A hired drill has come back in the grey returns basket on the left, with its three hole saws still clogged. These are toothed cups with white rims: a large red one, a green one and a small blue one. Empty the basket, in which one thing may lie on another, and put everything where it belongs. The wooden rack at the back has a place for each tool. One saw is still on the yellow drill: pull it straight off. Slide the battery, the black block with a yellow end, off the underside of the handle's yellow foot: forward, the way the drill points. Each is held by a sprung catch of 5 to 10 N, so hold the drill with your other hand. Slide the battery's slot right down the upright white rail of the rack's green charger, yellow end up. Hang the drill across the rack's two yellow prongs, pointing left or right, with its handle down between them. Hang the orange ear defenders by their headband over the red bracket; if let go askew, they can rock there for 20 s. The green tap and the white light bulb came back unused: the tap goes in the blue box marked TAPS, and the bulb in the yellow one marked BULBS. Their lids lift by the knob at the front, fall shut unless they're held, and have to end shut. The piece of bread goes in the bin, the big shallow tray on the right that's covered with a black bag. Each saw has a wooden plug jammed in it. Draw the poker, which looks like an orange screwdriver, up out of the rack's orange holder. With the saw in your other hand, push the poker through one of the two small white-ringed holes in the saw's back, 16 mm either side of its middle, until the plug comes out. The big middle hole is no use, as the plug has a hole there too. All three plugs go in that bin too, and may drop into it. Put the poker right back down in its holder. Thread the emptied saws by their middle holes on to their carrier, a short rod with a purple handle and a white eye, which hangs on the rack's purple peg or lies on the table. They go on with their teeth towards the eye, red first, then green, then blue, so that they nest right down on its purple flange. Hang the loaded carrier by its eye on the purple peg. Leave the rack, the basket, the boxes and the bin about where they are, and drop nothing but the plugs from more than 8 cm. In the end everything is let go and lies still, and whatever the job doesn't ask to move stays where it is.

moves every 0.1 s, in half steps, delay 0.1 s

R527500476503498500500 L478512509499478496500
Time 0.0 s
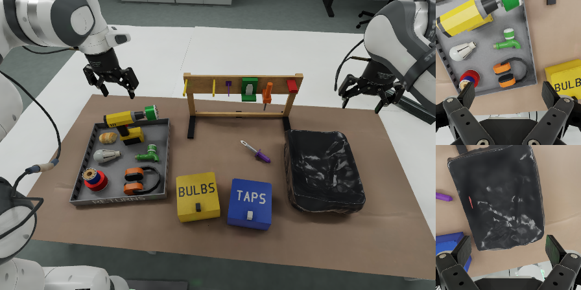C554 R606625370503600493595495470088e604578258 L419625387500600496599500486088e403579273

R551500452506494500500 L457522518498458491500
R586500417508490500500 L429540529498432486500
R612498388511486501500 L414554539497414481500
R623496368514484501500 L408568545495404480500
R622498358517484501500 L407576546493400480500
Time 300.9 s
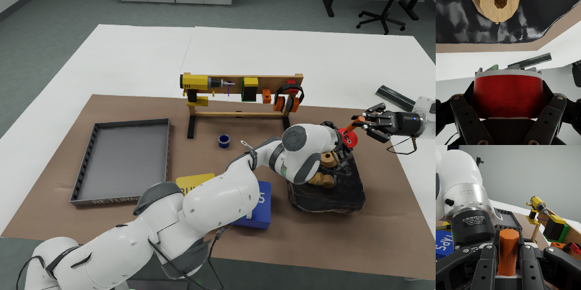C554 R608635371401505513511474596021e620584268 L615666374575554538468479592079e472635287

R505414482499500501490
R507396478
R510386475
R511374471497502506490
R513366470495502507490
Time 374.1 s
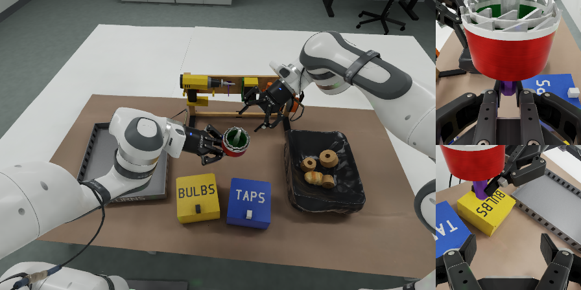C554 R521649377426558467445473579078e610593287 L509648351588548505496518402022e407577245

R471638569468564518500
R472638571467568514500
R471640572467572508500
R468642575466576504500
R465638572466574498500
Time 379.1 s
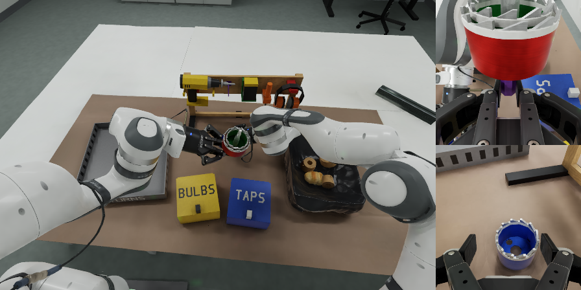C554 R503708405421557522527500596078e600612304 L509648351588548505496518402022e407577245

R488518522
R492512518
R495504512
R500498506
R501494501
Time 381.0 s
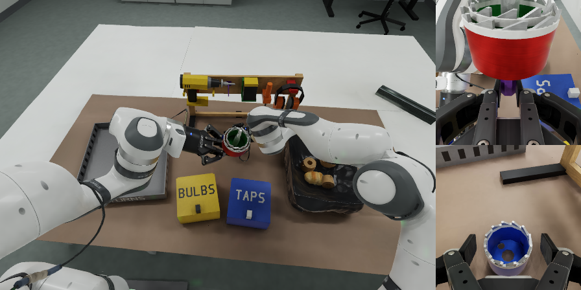C554 R501710408421558522527499596078e599615306 L509648351588548505496518402022e407577246

hold
hold
hold
hold
R503500500500500500460
R503500500500498500460
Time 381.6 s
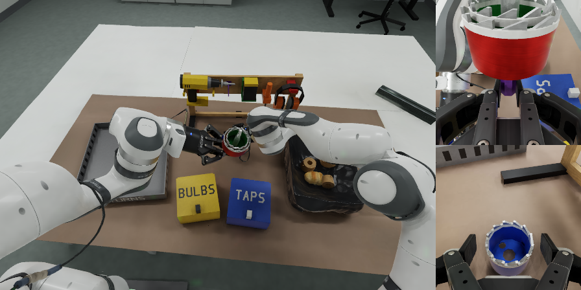C554 R502710408422558522527500596078e599615306 L509648351588548505496518402022e407577246

R500500500500498500460
R500500500500498500460
R499500499500498500460
R499500499500498500460
R499500499500498500460
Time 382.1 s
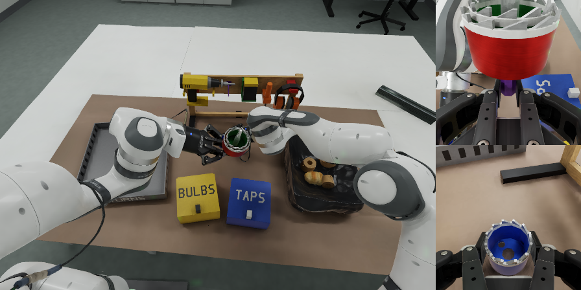C554 R502710408422558522527499596053e599615306 L509648351588548505496518402022e407577246

hold
hold
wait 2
R500480503
R500460503
R500420503
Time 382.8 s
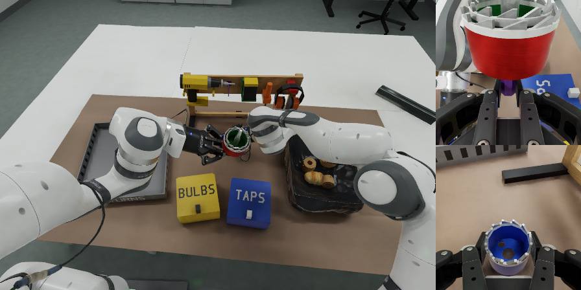C554 R502709407421558521526500597053e599613304 L509648351588548505496518402022e407577246

R500388500
R502360487500496500490
R507346472501490499490
R512340451504482499490
R519336437506476497490
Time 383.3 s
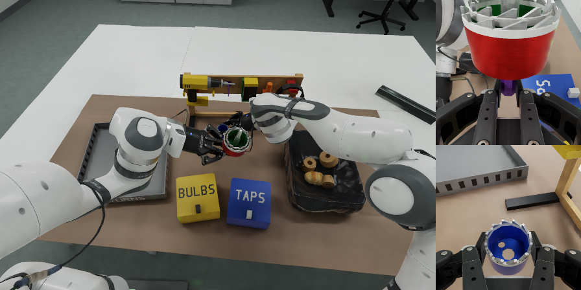C554 R501684406420557518521499598053e599603296 L509648351588548505496518402022e407577246

R521336427506470497490
R520334423507468499490
R517338423509468498490
R514340426510468499490
R512338424510466499490
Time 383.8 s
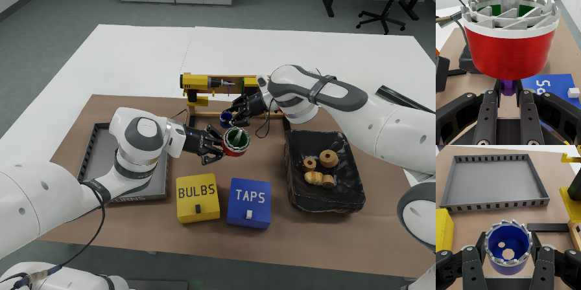C554 R505653391419558501499496600053e601590282 L509648351588548505496518402022e407577246

R508330425510462502490
R507330427511460503490
R507332430512458505490
R508338423514454506490
R509340414515448508490
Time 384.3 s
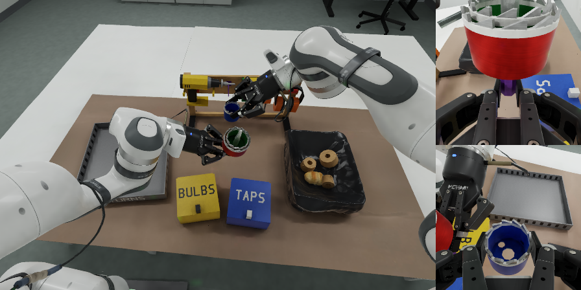C554 R508624373422560482472493596052e601584273 L509648351588548505496518402022e407577246

R512354403517440509490
R515366395521434511490
R518392382522426512490
R519412372523422514490
R514446399521432514490
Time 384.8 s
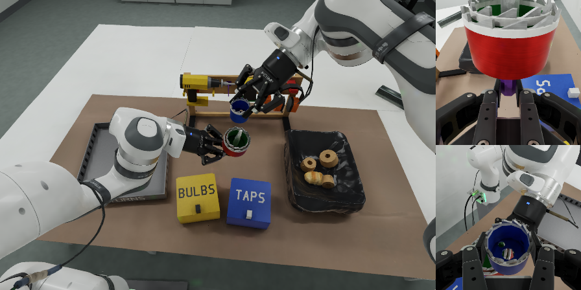C554 R513603348436563455436489576052e601583271 L509648351588548505496518402022e407577246

R507476430518446516490
R499496472513466515490
R493508495509480516490
R491504508508488515490
R488502511506490516490
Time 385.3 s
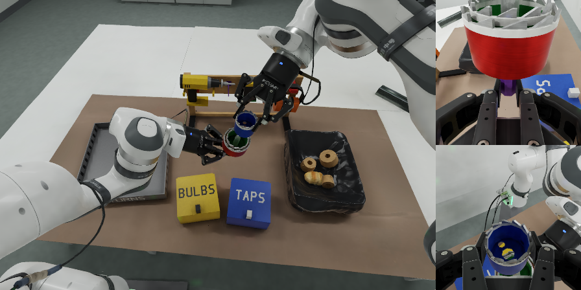C554 R514603338446564446422486561052e600583271 L509648351588548505496518402022e407577246

R489496512508492515490
R488492514508492515490
R488490514508492515490
R488490514508492515490
R488490514505494514490
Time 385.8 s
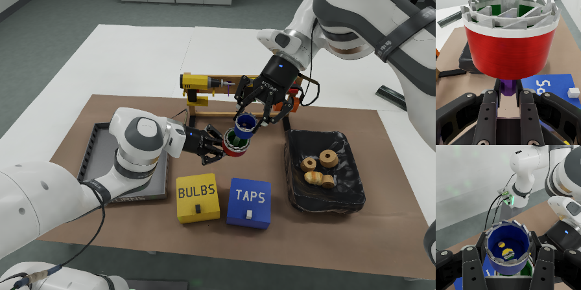C554 R514604338446564445421484559052e600583271 L509648351588548505496518402022e407577246

R489490512504498510490
R492488510501500507490
R494488505
R497488503
R497492500
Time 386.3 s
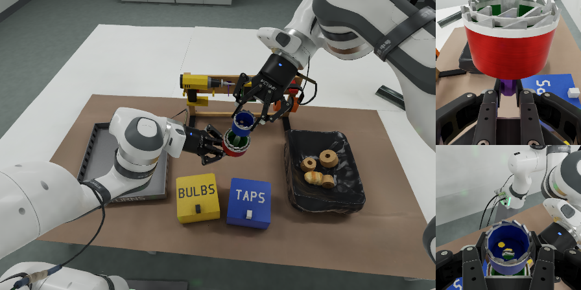C554 R513603340444563446421479557052e600584272 L509648351588548505496518402022e407577246

R499496499
R497498497
R497498497
R499498496
hold
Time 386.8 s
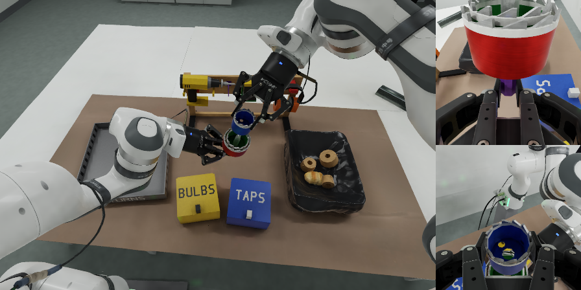C554 R513602340444563446421478557052e601584272 L509648351588548505496518402022e407577246

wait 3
R504506502500500500490
R507508505
R508512506
R508516506501498501490
R507520505
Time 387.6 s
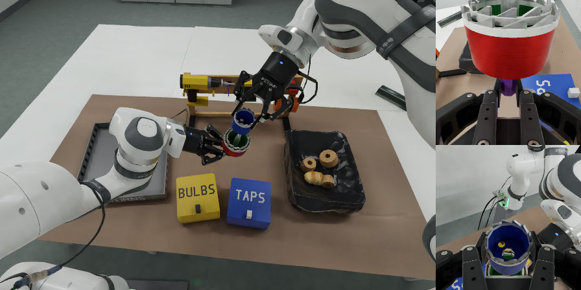C554 R514603341443562446421479558052e601584273 L509648351588548505496518402022e407577246

R504522504
R503522503
R503522503
R501522504
R501522504
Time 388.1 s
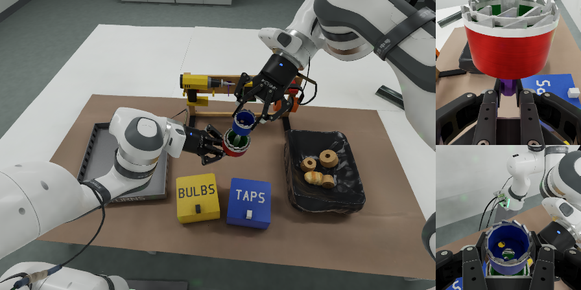C554 R514604341443561445421479558052e601584273 L509648351588548505496518402022e407577246

R501522504506498503490
R501522504506498503490
R501520504506498503490
R501520504
R500518503
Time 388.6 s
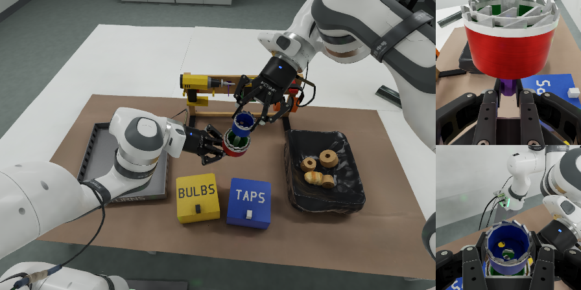C554 R514606341443561445421479558052e601584273 L509648351588548505496518402022e407577246

R500518503
R500518503
R500518503
R501518504506498500490
R501516504506498500490
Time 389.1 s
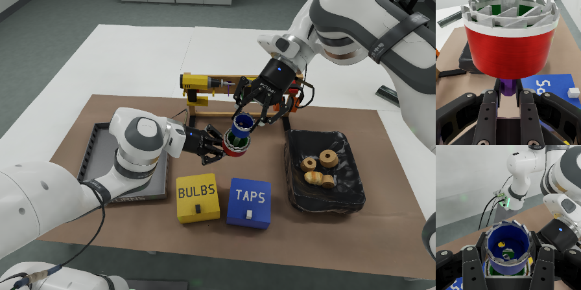C554 R513607341443561445421479558052e601584273 L509648351588548505496518402022e407577246

R501516504506498500490
R501514504506498500490
R501514504506498500490
R501514504506498500490
R501514504506498500490
R503514503
R501514501
R501514501
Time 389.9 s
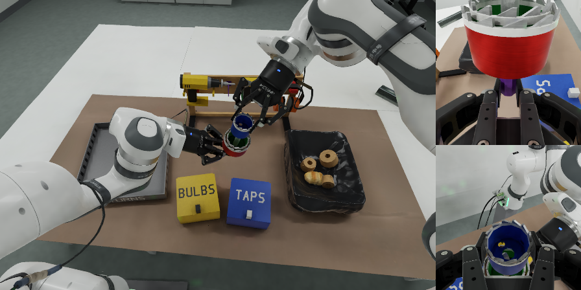C554 R513608342443561445421478557052e601584273 L509648351588548505496518402022e407577246

R501516501
R500518503
R500520503
R498520504
R498518504
